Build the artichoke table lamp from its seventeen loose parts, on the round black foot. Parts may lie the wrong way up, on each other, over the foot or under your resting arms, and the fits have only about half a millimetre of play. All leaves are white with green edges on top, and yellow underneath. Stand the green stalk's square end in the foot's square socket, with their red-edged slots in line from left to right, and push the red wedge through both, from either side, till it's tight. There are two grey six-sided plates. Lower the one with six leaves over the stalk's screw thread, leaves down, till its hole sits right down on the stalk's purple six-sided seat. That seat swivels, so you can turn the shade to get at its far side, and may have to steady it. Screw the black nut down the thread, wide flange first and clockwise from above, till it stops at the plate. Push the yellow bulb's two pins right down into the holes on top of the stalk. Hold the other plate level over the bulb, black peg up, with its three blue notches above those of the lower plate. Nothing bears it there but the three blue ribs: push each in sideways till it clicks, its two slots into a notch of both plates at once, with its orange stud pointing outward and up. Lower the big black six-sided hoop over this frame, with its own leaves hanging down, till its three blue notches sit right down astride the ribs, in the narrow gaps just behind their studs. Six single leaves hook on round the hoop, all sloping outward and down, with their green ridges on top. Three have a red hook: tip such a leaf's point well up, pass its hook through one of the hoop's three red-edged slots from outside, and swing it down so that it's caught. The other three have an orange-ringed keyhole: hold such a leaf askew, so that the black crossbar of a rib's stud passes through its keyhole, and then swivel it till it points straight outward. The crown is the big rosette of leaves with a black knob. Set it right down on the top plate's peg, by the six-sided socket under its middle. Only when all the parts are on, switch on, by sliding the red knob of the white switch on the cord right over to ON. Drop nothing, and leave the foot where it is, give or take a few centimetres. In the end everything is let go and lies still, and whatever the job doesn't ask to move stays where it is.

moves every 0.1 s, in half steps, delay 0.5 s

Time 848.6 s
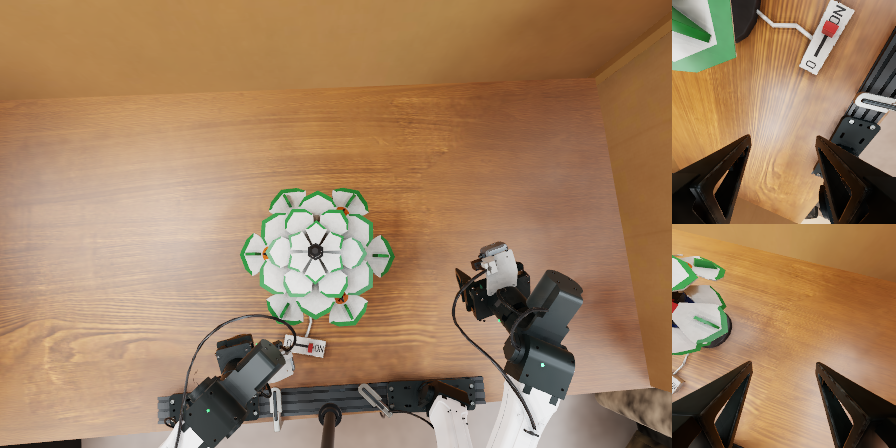C583 R570717258478577560594501534065 L457743214495597524524525406068

L495502507502498505500
L496502505502498505500
L494502504502498505500
L496502505502498505500
L495502507502498505500
L496502505502498505500
L496502505502498505500
L496502505502498505500
L496502505502498505500
L494502504502498505500
L496502505
L497502503
L497502503
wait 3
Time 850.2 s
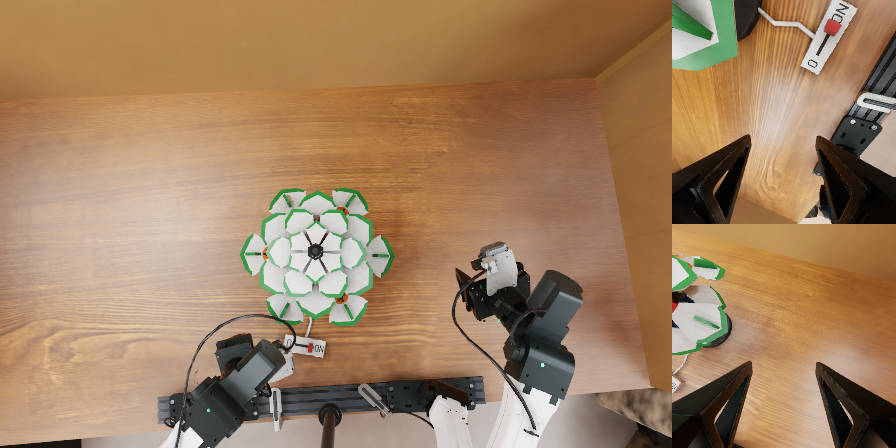C583 R570717258478577560594501534065 L456743214493597525524526407068

hold
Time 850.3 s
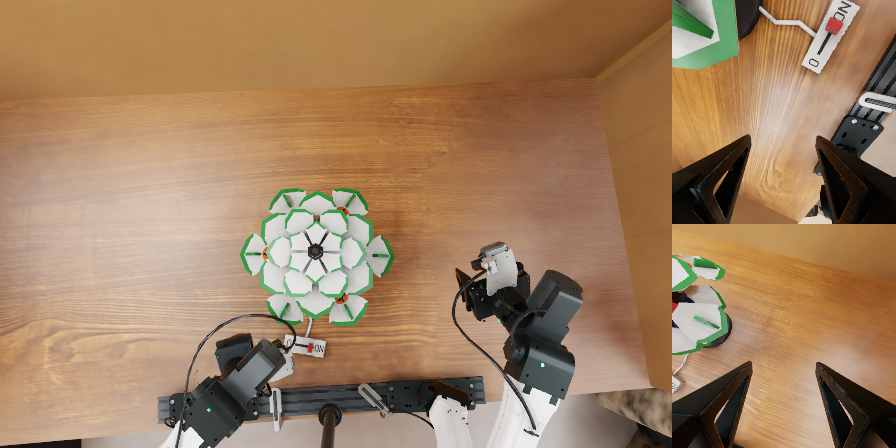C583 R570717258478577560594501534065 L456743214493597525524526407068

done
